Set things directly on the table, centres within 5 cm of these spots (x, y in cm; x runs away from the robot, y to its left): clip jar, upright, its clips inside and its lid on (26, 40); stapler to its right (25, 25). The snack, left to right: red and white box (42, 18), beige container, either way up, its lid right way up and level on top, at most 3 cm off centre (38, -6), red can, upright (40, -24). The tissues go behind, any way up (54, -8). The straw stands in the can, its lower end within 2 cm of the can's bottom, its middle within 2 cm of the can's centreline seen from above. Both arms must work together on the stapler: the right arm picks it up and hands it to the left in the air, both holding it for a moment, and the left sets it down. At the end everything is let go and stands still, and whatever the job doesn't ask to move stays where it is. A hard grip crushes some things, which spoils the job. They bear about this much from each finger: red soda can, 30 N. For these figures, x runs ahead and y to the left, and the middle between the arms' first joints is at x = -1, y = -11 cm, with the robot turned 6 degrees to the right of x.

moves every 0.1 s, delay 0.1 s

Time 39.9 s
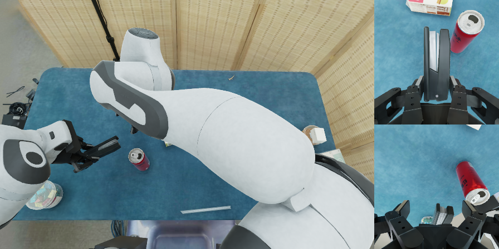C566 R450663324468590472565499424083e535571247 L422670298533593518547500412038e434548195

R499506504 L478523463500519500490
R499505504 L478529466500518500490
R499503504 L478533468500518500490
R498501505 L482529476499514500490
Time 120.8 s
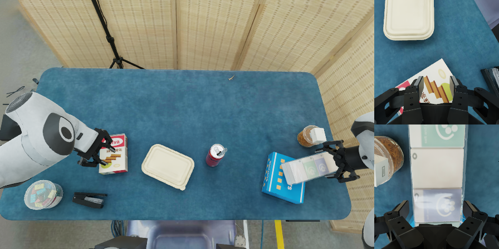C566 R632691293470595506521512403085e574558234 L432683300531594486458501409041e431548219

R495511498
R495509498
R495509498
R495509498
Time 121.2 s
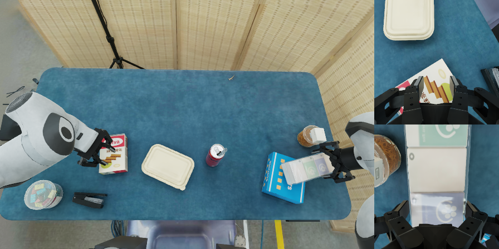C566 R631695293470595505521512403085e575560236 L432683300531594486458501409041e431548219

R496507498
R496504498
R497502497
R497500497
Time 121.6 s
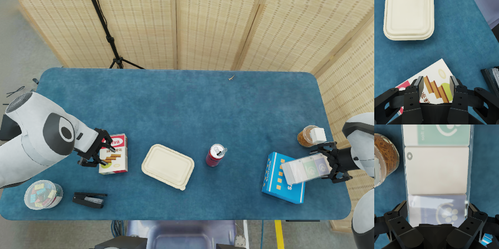C566 R631697293470595505521512403085e575561237 L432683300531594486458501409041e431548219

R498500497
R497500497
R497500498
R497499498
R498498499
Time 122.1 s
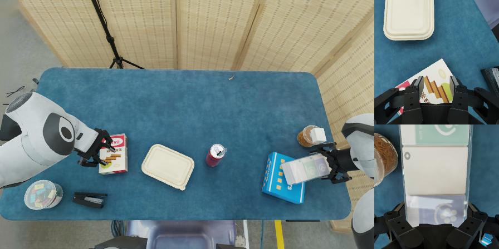C566 R630697293470595505521512403085e575561237 L432683300531594486458501409041e431548219

R498497500
R499497501
R499497501
R499498500
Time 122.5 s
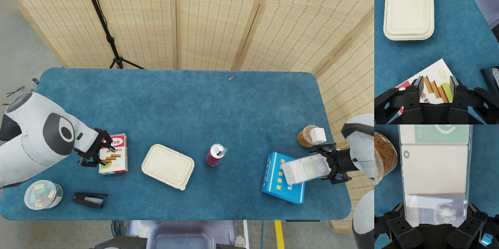C566 R630697293470595506521512403085e575560237 L432683300531594486458501409041e431548219

hold
hold
hold
hold
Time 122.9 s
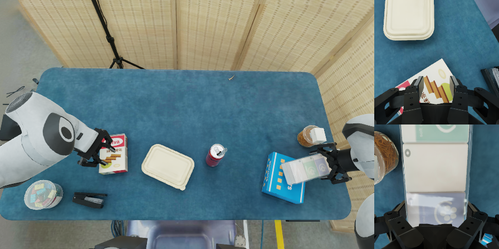C566 R630697293470595506521513403085e575560236 L432683300531594486458501409041e431548219

hold
R501500500500499500460
R501500500500499500460
R501500500500500500460
R500500500500500500460
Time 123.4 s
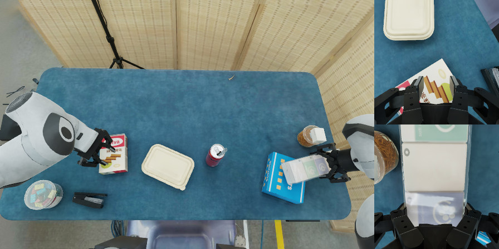C566 R630696293470595507521513403070e575560236 L432683300531594486458501409041e431548219

R499501500499500501460
R499501500499500501460
R496485501499500500460
R493469502
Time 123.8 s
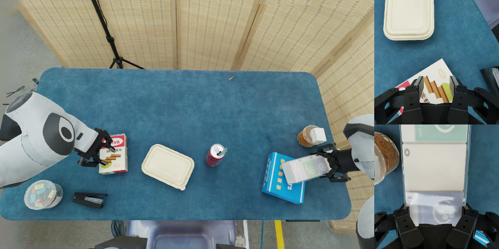C566 R630696293470595507521514403067e575559235 L432683300531594486458501409041e431548219

R480450506
R467434509499502499490
R452428512499504499490
R440430512499505499490
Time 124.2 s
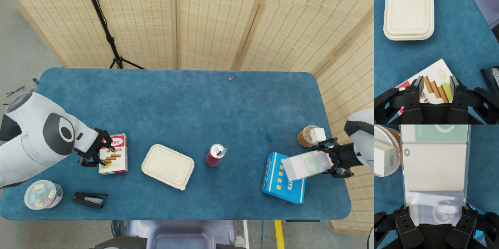C566 R627687296472596505523512403067e573556228 L432683300531594486458501409041e431548219

R439443509499505499490
R443457505499505499490
R448468503499505499490
R464479500498505499490
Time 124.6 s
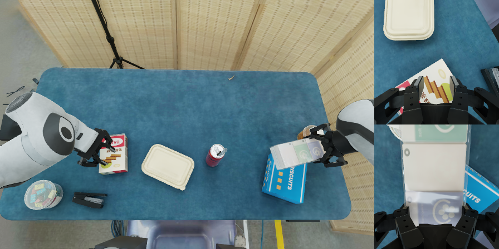C566 R610671302474596506521512403067e570549212 L432683300531594486458501409041e431548219

R467483502498505498490
R467484505498505497490
R462482508499505496490
R468484508499504496490
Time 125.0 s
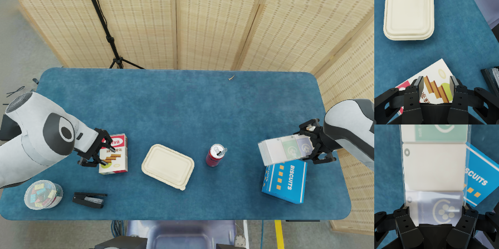C566 R599667303474597505519510402067e570548206 L432683300531594486458501409041e431548219

R466483508500504496490
R466483509500505496490
R463482510499505496490
R470485507499505496490
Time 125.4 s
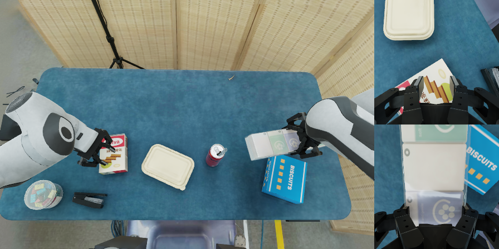C566 R587663307477597505518509402067e568548203 L432683300531594486458501409041e431548219

R468485508499505496490
R467485509499505496490
R463484511499505496490
R471486510500505496490
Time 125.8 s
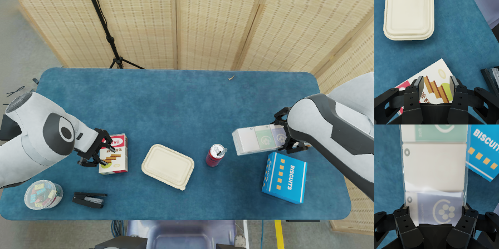C566 R576660310479598504517508402067e567547201 L432683300531594486458501409041e431548219

R470486512500505495490
R469487514500505495490
R464486516499505495490
R471488514499505496490
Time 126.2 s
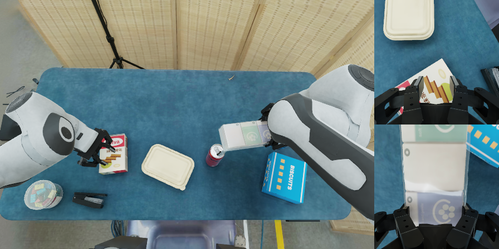C566 R565658312481598504515507401067e566547201 L432683300531594486458501409041e431548219

R469492516499505495490
R469497517499505495490
R465501519498505495490
R472502518499505495490
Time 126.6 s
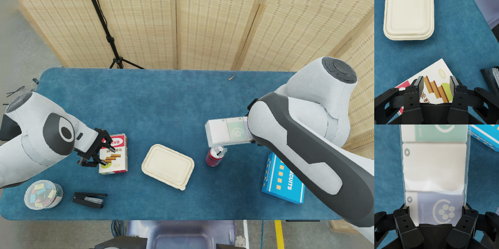C566 R554656315483598504514507401067e564547202 L432683300531594486458501409041e431548219

R471506520499505495490
R469510522499505494490
R466513523499505494490
R472511521499505495490
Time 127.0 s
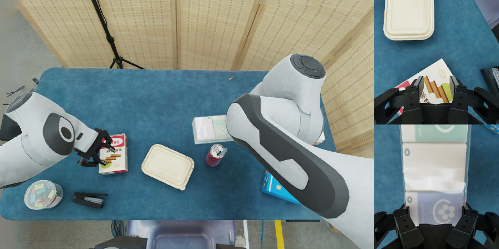C566 R543658318486599504512505401067e561548207 L432683300531594486458501409041e431548219

R472514521499505495490
R472517522499505495490
R469521523500505495490
R474517521500505495490
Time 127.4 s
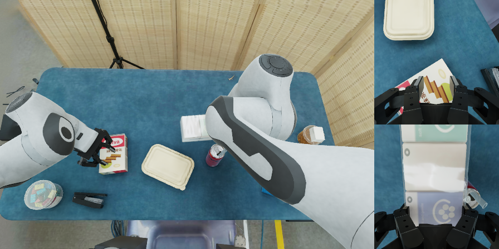C566 R533663321488599503510504401067e557549213 L432683300531594486458501409041e431548219

R473520521500505495490
R472522521500505495490
R469525523500505495490
R475520520500504496490
